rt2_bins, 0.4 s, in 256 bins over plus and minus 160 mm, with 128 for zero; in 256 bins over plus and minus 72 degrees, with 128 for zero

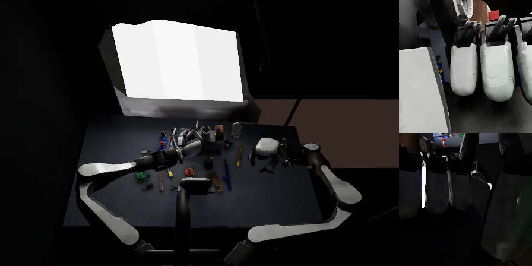R 350 -275 174, -51 50 -70, -70 -71 1, 31, tips 30 101 70, 32 45 75, 19 75 5, 35 73 -7, 50 72 -24. L 541 30 167, 77 -2 -64, 3 -100 7, 8, tips 39 -94 64, 37 -58 67, 19 -76 8, 34 -74 -5, 46 -74 -24. Camera -130 -3 1137, 57 -1 -82, 0 -100 2

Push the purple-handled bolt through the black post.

0 128 128 128 128 128 128 180 128 128 128 128 128 128 128 128 128 128 128 128 128 128 128 128 131 126 129 128 129 255 128 128 128 128 128 128 128 128 128 128 128 128 128 128 128
